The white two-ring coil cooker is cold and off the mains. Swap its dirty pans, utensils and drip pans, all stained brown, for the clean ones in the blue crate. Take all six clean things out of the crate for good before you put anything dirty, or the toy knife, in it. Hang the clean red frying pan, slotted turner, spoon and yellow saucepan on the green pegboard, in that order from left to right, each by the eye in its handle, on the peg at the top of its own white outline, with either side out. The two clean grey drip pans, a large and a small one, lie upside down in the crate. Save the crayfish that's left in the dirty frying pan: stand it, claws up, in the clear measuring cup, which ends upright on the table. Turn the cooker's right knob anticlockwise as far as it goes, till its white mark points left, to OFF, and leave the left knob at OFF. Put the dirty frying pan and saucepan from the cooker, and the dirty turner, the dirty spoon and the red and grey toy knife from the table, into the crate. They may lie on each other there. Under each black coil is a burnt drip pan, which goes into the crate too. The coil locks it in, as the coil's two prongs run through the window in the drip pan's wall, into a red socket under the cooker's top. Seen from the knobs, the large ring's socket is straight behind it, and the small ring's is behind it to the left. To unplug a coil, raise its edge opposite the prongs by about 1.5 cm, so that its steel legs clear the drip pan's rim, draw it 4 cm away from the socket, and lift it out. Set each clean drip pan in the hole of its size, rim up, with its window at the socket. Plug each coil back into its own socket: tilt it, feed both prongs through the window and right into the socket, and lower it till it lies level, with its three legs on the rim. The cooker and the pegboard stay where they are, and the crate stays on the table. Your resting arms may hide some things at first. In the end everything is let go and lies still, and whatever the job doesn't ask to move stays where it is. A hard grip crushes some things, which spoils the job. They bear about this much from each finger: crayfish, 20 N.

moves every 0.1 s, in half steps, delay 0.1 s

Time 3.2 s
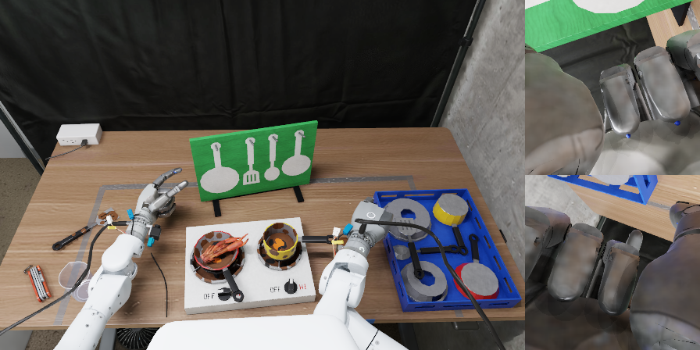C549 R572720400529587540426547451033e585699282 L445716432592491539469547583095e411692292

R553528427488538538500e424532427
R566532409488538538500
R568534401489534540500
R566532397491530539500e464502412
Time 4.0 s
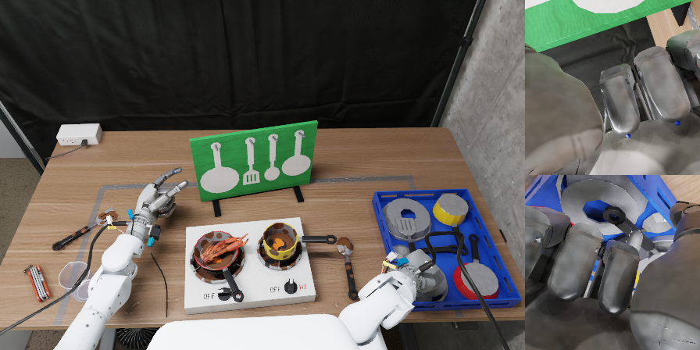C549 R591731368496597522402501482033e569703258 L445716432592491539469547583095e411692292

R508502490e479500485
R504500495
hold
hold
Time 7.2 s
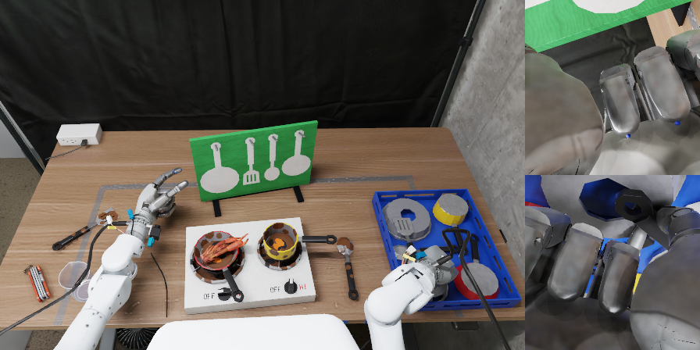C549 R606742381496597523402500482015e565705264 L445716432592491539469547583095e411692292

R500490500
R500478500
R496456505502496496490
R491440508506494494490
R475442513509484485490
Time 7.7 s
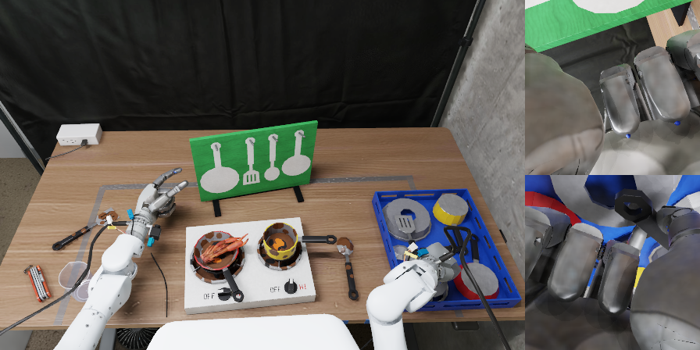C549 R606735381497597524402502481015e566704262 L445716432592491539469547583095e411692292

R462454514514474477490
R450468515515468472490
R448474511516466469490
R444478512516466469490
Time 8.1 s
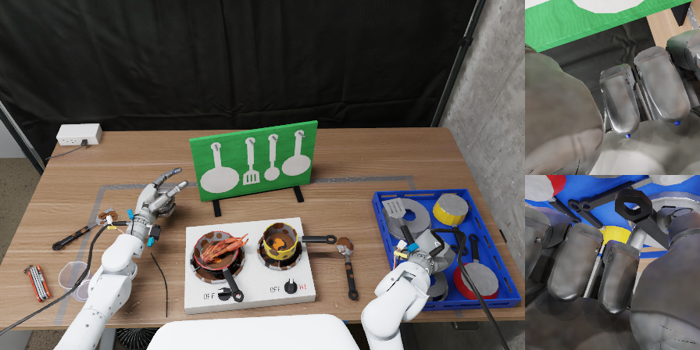C549 R598725385510592537410524463015e570702255 L445716432592491539469547583095e411692292

R447478510516468466490
R446480512516468466490
R448484511518466468490
R448484511518466468490
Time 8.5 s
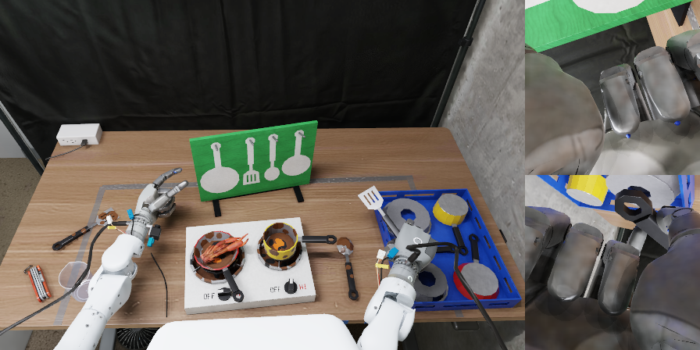C549 R587719389521582553429551450015e576698246 L445716432592491539469547583095e411692292

R453484511516468466490
R452484514516470466490
R453484515519470467490
R451484516519468467490
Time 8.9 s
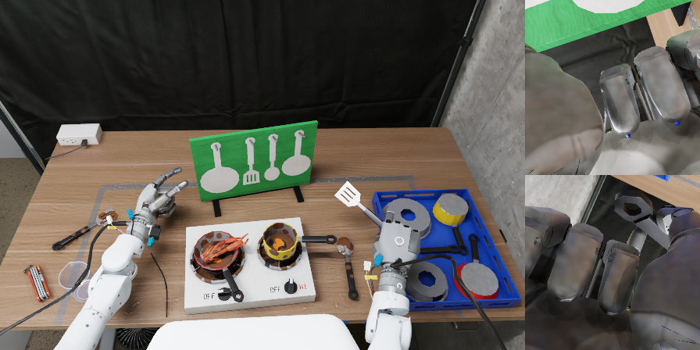C549 R578713393526567570456573447015e584694244 L445716432592491539469547583095e411692292

R453488515518468465490
R454486517518470465490
R455484519518470465490
R453482520520468464490
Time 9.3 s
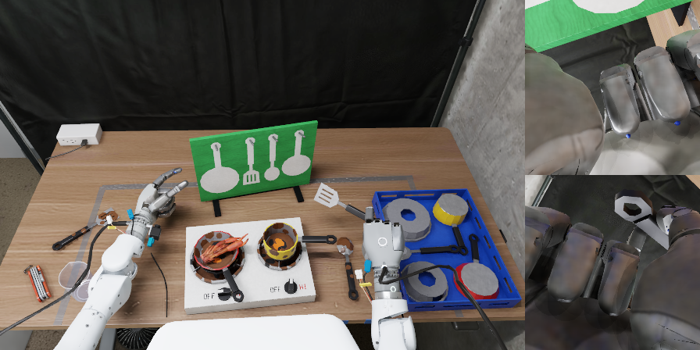C549 R568710396523550584488587452015e592692248 L445716432592491539469547583095e411692292

R454482522518468465490
R456482523518470465490
R454478524518470465490
R451480524517468463490
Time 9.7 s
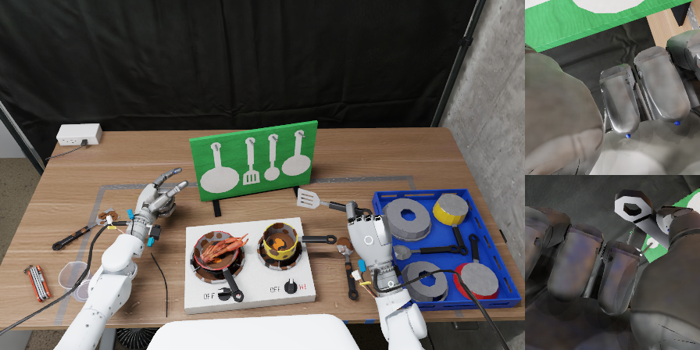C549 R558706400514533593520591465015e600689257 L445716432592491539469547583095e411692292

R453478523517468463490
R454476524514470463490
R452476525513470461490
R449472525513470461490
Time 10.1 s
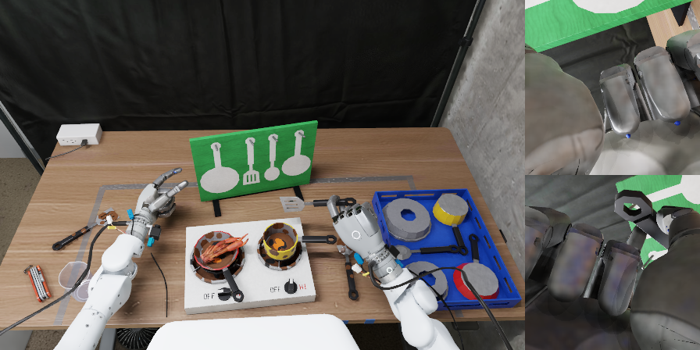C549 R548702404499521598551584482015e607685268 L445716432592491539469547583095e411692292

R449472527512470462490
R446470527511470460490
R447468529509472459490
R443466526507472458490
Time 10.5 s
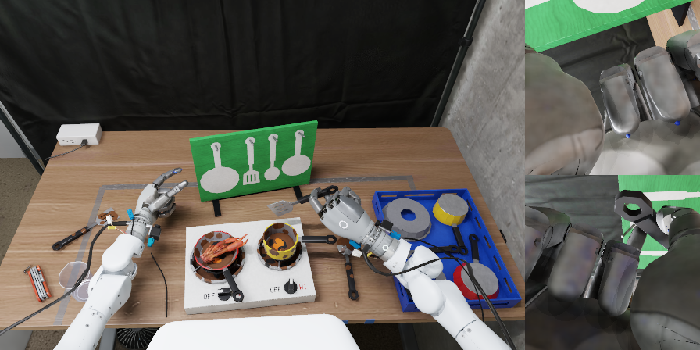C549 R538699409484518597575566500015e613677281 L445716432592491539469547583095e411692292

R442464527505472459490
R440464528502474458490
R438464529501474457490
R435462532498476456490
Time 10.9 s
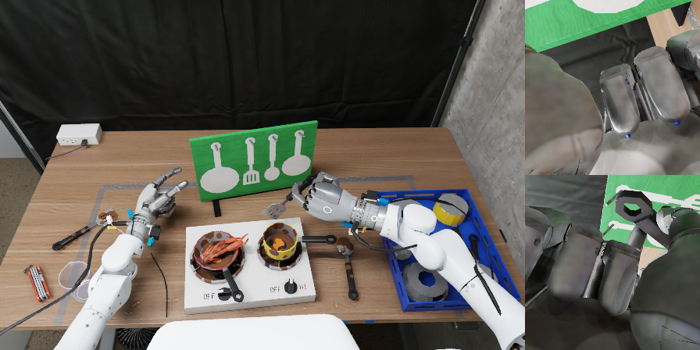C549 R526696413473526593590541515015e615669298 L445716432592491539469547583095e411692292

R433460533496480455490
R427456534494482457490
R424456533492484458490
R421456536488488458490
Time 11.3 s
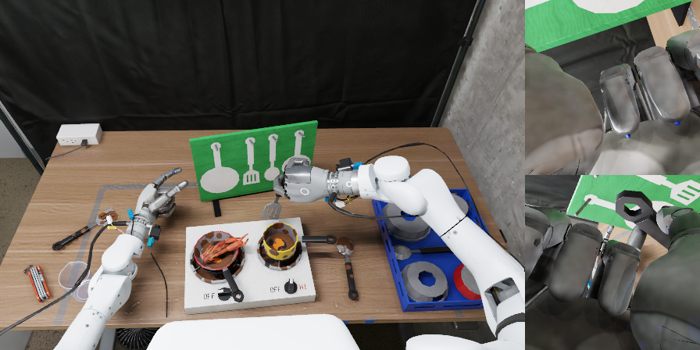C549 R514693418473542587596512524015e607660320 L445716432592491539469547583095e411692292

R419460537483490458490
R427466541486494466490
R441474544490496473490
R463494547494498483490e436432557
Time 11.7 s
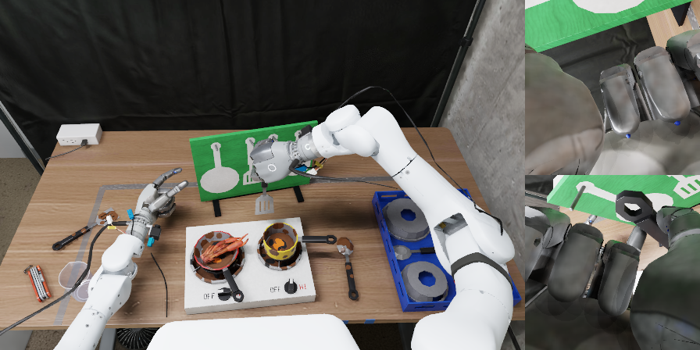C549 R500689426482558580595491528015e591649342 L445716432592491539469547583095e411692292

R477504545497498492490e459448535
R496510538
R497510525
R499504513
